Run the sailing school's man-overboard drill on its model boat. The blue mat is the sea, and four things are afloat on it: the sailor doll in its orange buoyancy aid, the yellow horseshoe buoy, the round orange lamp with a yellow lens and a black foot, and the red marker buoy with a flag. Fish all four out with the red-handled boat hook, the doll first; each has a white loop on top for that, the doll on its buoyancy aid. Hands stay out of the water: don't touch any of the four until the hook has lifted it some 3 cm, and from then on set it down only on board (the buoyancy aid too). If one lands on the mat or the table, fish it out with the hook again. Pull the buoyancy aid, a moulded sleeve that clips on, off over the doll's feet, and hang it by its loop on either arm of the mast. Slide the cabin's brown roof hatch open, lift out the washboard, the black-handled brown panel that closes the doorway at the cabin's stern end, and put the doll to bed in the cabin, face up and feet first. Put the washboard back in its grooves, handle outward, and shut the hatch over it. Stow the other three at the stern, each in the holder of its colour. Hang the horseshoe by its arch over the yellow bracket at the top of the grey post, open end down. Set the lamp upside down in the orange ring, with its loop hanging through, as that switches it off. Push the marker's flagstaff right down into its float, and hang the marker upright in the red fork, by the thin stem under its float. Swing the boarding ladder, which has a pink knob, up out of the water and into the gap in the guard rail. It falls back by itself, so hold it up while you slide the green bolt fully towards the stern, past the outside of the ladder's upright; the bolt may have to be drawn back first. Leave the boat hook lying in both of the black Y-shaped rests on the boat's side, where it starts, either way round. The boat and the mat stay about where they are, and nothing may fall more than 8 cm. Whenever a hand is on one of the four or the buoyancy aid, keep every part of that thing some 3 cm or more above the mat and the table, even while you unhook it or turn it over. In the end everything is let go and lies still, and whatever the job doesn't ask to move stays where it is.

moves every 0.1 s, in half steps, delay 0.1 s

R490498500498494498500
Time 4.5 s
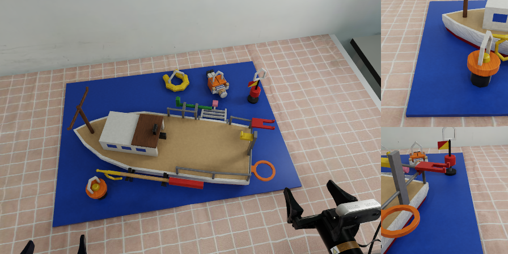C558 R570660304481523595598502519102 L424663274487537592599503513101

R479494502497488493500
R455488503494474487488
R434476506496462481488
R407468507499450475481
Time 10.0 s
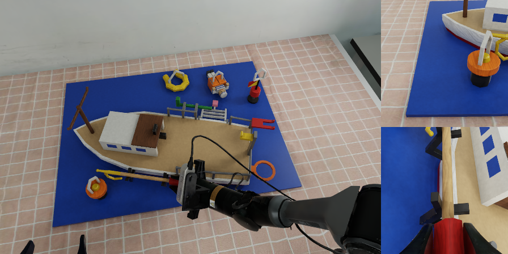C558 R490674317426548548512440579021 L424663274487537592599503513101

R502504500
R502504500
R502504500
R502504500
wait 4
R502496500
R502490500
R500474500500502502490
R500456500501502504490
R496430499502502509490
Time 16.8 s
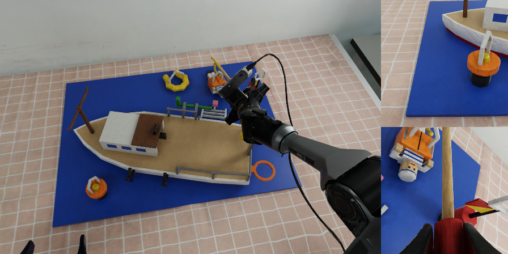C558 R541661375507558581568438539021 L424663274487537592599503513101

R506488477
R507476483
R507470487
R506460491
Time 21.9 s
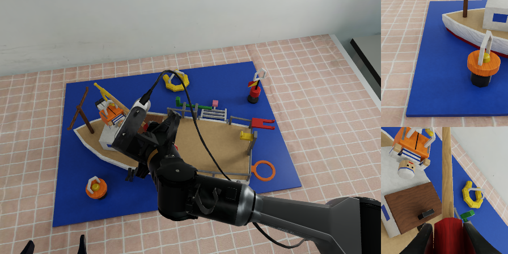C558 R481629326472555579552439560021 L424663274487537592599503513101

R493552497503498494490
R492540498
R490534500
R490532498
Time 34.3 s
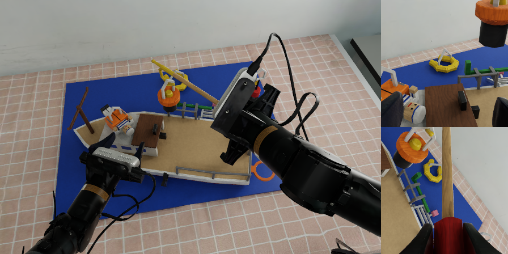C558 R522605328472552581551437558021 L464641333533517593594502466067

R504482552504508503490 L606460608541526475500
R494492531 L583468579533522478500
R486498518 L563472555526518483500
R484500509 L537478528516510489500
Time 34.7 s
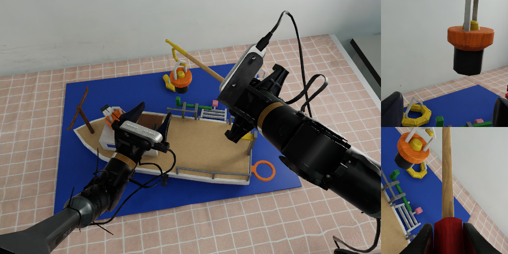C558 R525603334476551582554437555021 L478638350545496589589499455067

R482500507 L520484512510506492500
R484500507 L512488502505504495500
R484502507 L508490500
R487502506 L508490502
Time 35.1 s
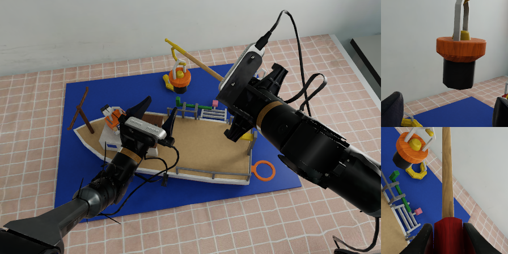C558 R523603334475551582554437555021 L480638351546493588589499454067

R491502504 L506490501
R496500501 L506492501
R500500502 L504496499
L504498499
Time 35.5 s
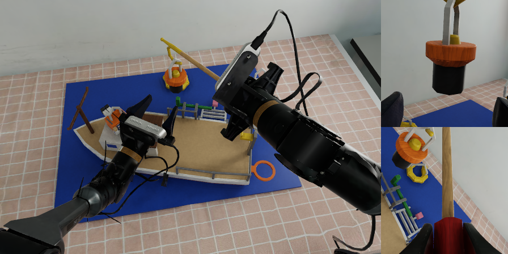C558 R522603335474550582554437556021 L480637351547491588588498453067

hold
hold
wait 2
L501500506
L504500511500498500500
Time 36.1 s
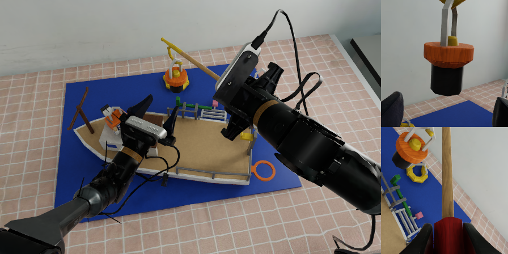C558 R522603335474551582554437556021 L481637351547491588588498453067

L510500524500496500500
L516502536
L515502548498492502500
L515504550496492501500
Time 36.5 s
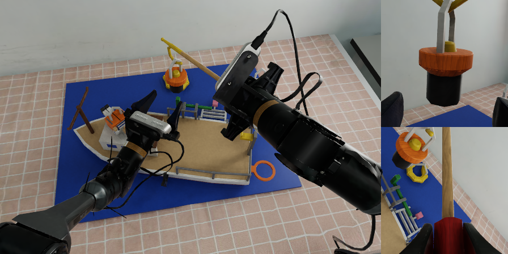C558 R522603335474551582554437556021 L484636356546490588588498453067

L509504538496492501500
L506506532496494501500
L505504529498494502500
L505504527
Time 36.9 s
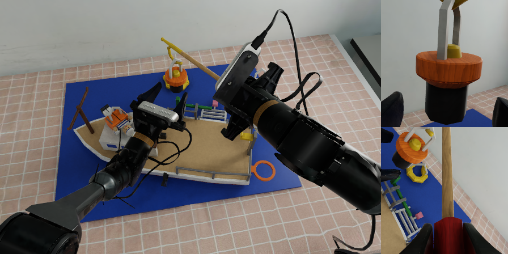C558 R522603335474550582554437556021 L486636361544490589589498455067

L502504521
L503504517
L503502517
L502502519
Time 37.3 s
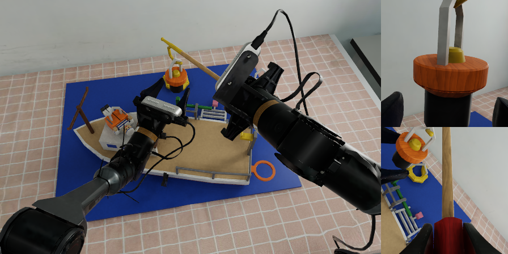C558 R522603335474551582554437556021 L488636364544490589590498456067

L501504515
L499504514
L500504512
L498504510
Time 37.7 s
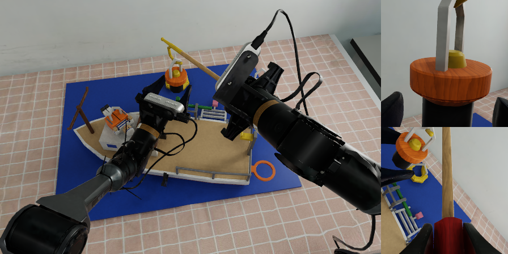C558 R522603335474551582554437556021 L488635366544490589590498456067

L497504506
L497506504498498502460
L495504503498498502460
L495504503498498502460
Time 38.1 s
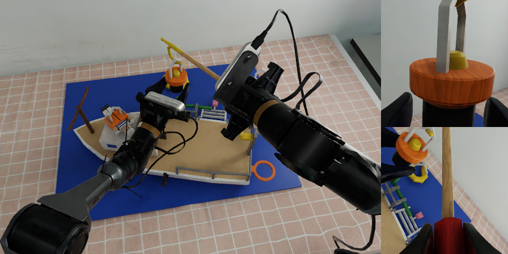C558 R522603335474551582554437556021 L488636367544491590590498456036

L498502502498498502464
L498500502498498500464
L498500502500500500464
hold
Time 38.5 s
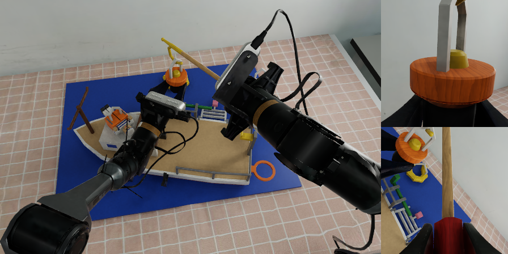C558 R523603335475551582554437556021 L489636367543492590590499457036

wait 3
R500510498
R500518498
R500528500
R502532500
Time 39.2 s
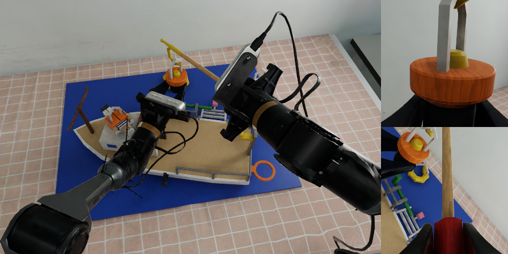C558 R522605335473551582554437556021 L489636367543492590590498456036

R498524508
R495514513 L498496500
R485506526
R475508536
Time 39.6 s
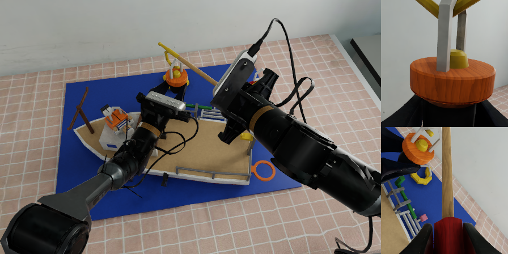C558 R521607336473550582554438556021 L488636367544492590590498456036

R467508543
R463508544
R471506535 L502498498
R478508528 L502498498
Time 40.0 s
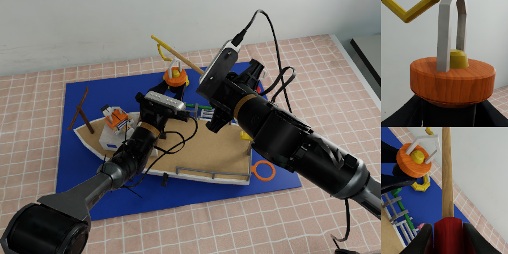C558 R514607343473550583555437555021 L488636367543492590590498456036

R488500518
R496492511
R500474510
R504462511497504495490
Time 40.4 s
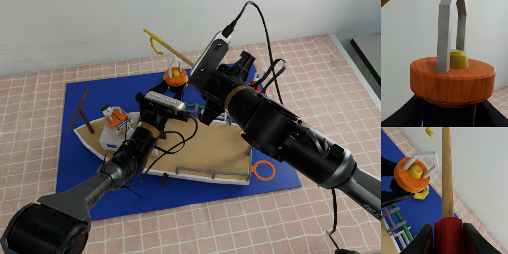C558 R512604345471548583555437555021 L488636367543492590590498456036

R524460521495510495490 L510500490500502508490
R541466530495514495490 L520500481499506518490
R576488547493524493490 L542504461501514539490
R600508560493532493490 L562508445500520555490
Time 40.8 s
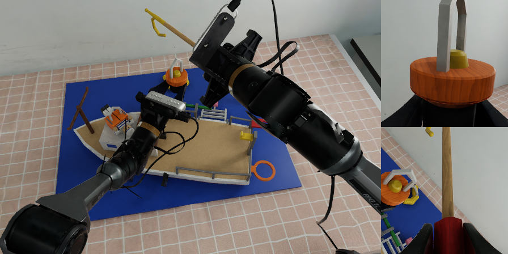C558 R516595349476547585558437552021 L490635365546494589589505454036

R614524565493536495490 L576514431504524572490
R614532565493536495490 L582518424506528583490
R590532550494528497490 L578522423512528588490
R567530535494522497490 L573524426516526589490
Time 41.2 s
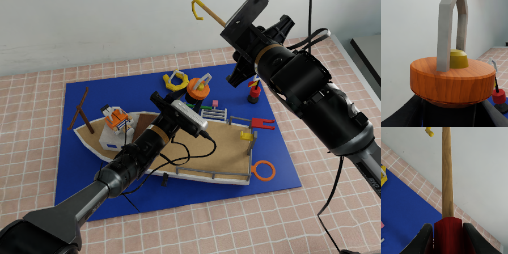C558 R533596359492549587566437541021 L503635355559512580570542442036

R535524519496512497490 L567520436522524588490
R516516511496506497490 L562514441526524586490
R507514505 L557508446531522583490
R507514505 L553508449533522582490
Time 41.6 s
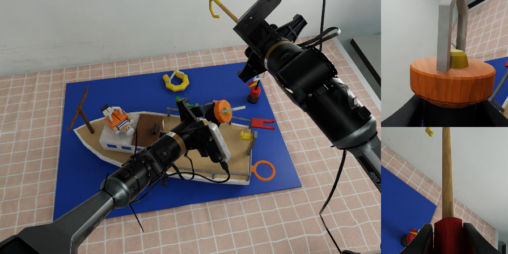C558 R537597361496549587567437539021 L516637343560532573526578444036

R505514505 L549510455535522582490
R506512503 L547510456535522582490
R504512503 L544508462537522582490
R504510503 L544512464537522582490
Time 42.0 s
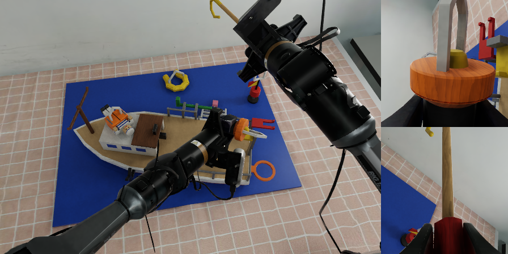C558 R537598361496550587567437539021 L525637336555541573487590459036

R504508501 L541518469535520582490
R504504501 L540524471533518582490
L537522477539516583490
L535518478541514583490
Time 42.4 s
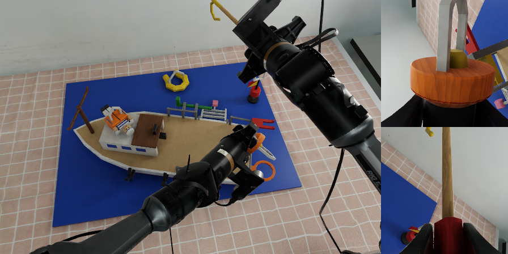C558 R537599361497551586567437539021 L535638331545548575443581483036

L534514484545510582490
L533510488548508580490
L532508492550502581490
L529504495552498579490
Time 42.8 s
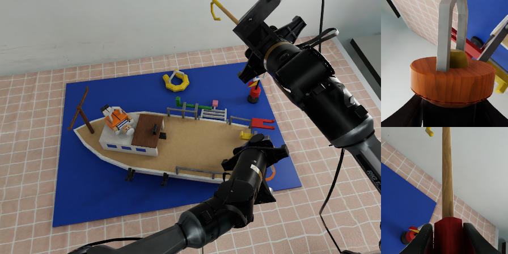C558 R537599361497550586567437539021 L545641327533544584414550507036

L525502499551494573490
L520500500550492569490
L511496504541492553490
L504494503531490539490
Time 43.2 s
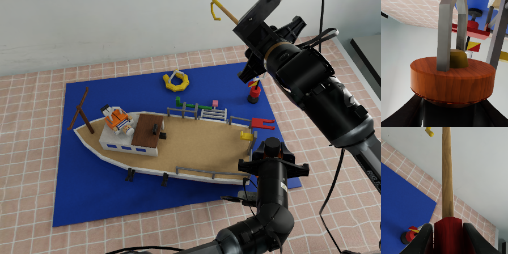C558 R538599361497550586567437539021 L552644325520530593402513517036

L495492503520492522490
L489490502512492512490
L487490502507494505490
L487492502505494505490
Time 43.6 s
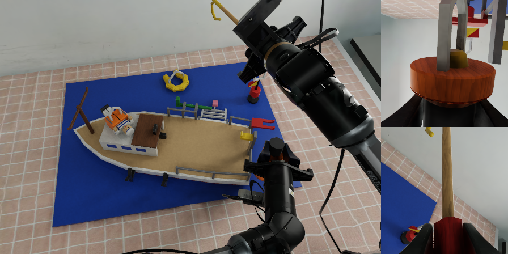C558 R538599361497551586567437539021 L553644326517525595402504517036

L488492500504494503490
L488494500504494503490
L492494500504494503490
L494496501
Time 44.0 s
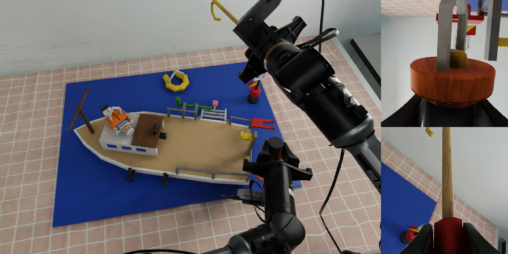C558 R538599361497551586567437539021 L552643326515524596401503515036

hold
hold
hold
hold
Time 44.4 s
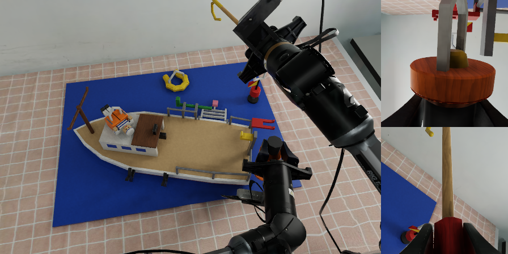C558 R538599361497551586567437539021 L551643326514523596401502514036

L502506498
L501510496498502500490
L501520494
L500530492
L502540488498504498490
L502546488
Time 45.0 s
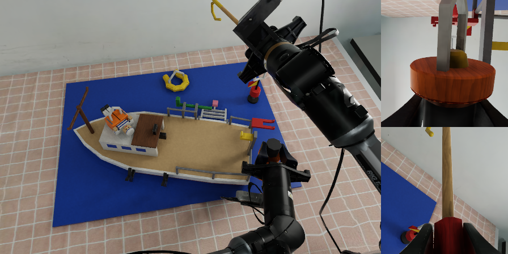C558 R538599361497551586567437539021 L551646325514523596401502514036

L504548491
L503544493
L503534494
L503532494
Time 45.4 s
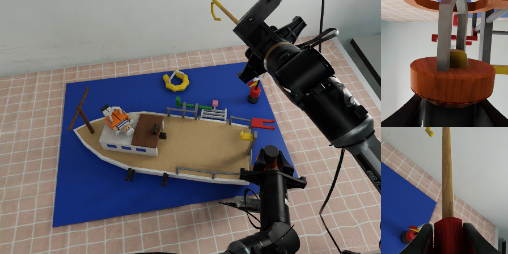C558 R538599361497551586567437539021 L551652324515523596401502515036

L503528494
L503528494
L501530494
L501530494
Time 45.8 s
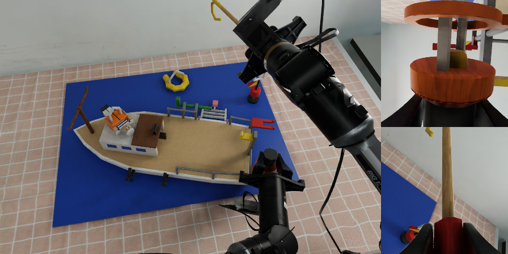C558 R538599361497551586567437539021 L551655323515523596401503515036

L501526496
L501522496
L501520496
L501516496
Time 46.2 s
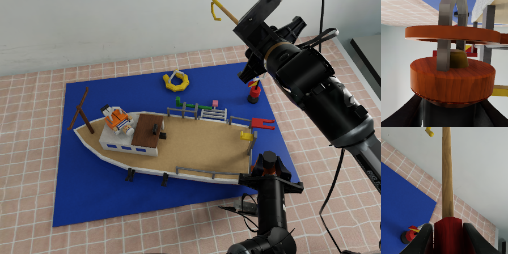C558 R538599361497551586567437539021 L551657323516523596401503515036

L499514496
L498512498
L498512498
L500510498
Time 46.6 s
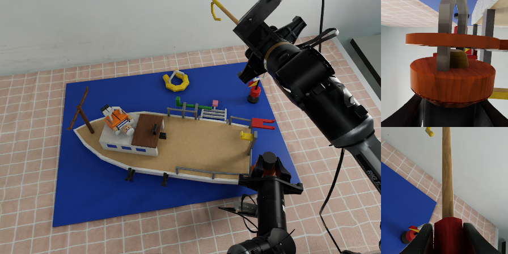C558 R538599361497551586567437539021 L551657323516523596401503515036

L500510498
L500508498
L500506498
L500506500
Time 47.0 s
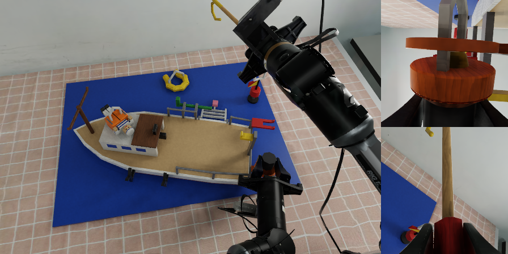C558 R538599361497551586567437539021 L551658323516523596401503516036

L500504500
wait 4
L500500500500500500520
L500500500500500500520
L500500500500500500517
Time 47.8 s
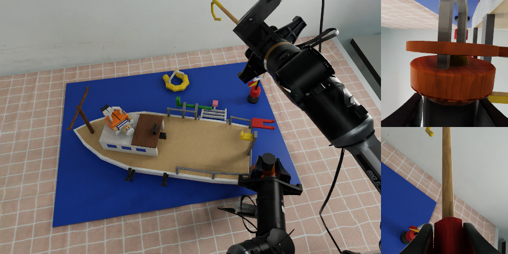C558 R538599361497551586567437539021 L551659323516524596401503516053

hold
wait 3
L498496491
L495494483
L491484464
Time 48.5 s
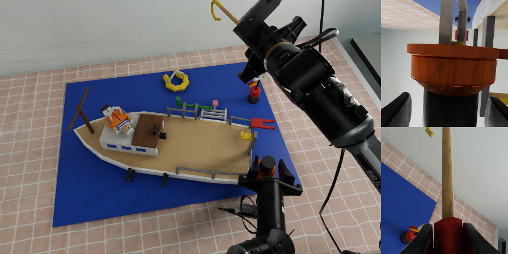C558 R538599361497551586567437539021 L551659322517524595401502517055

L487470449498498498500
L475460448489498492500
L464456454480498488500
L443456481462500476500
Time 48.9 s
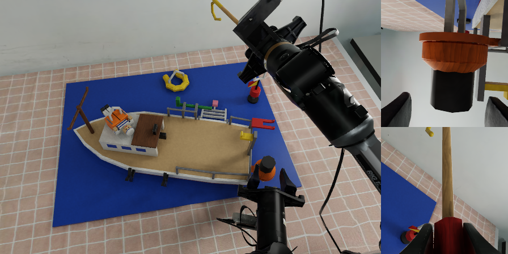C558 R538599361497551586567437539021 L548653313518530594402508517055

L431458501448502465500
R493512507 L421458521440506452500
R485524513498500498490 L412458536438504441500
R466554530495498495490 L410456542448504429500
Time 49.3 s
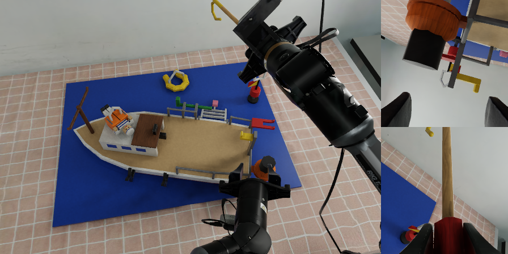C558 R538599362498551586567437539021 L535646316528550582406533511055

R447580543493496495490 L412452544456502420500
R430608556493492495490 L413446548472494411495
R419622562493490495490 L412440554485486410495
R414628565493490495490 L405440561495478407500
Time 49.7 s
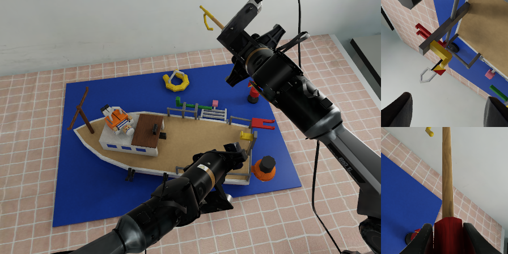C558 R530614370499555584563435543021 L518639325547549573430571497051

R414630565493490497490 L400440566502472407500
R415630561494490499490 L386444572511462409500
R415624561496490501490 L376446574522452417500
R420610554497490504490 L370454571528446430500
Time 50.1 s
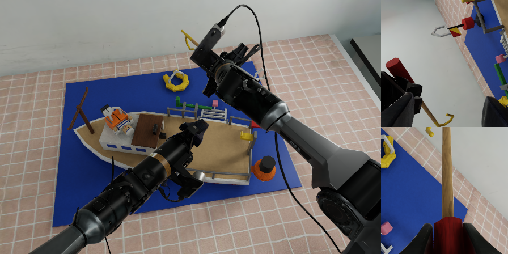C558 R519637381498559581559435549021 L499634335550525583471595489051

R426598547499490504490 L371460565527444442500
R443570534501492506490 L396474551522454459500
R455548524501494506490 L419484537517464473500
R469520512501496506490 L451490523511478486500
